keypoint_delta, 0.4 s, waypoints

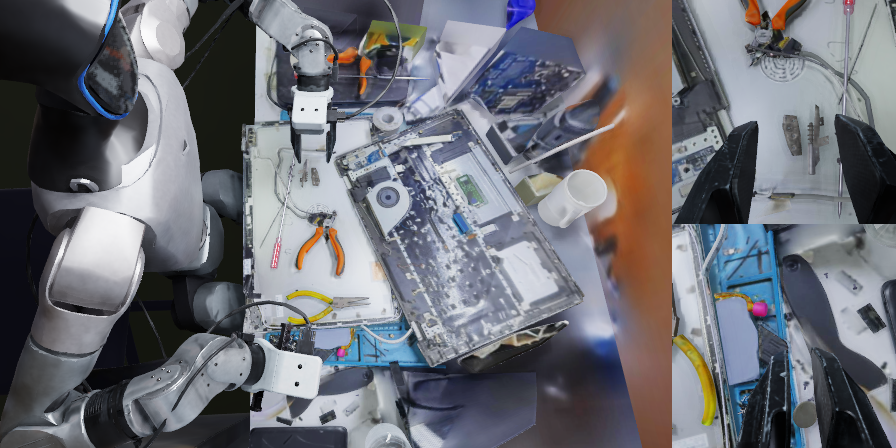R -41 648 0, 60 80 -5, -16 5 -99, 11. L -36 631 332, -2 75 -67, -100 0 3, 39. Camera 712, 0 95 32, 100 0 0

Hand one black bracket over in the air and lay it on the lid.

R472501446456527484458524506 L500500500503499499494500499
